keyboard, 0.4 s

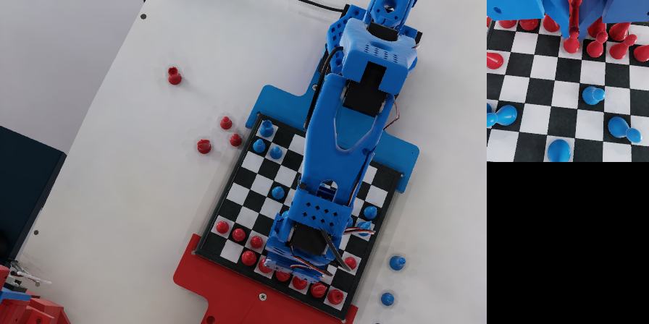R 65 683 69, 0 100 -2, -94 1 35, 4. Camera 725, 0 97 26, 100 0 0

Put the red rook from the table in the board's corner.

> z11
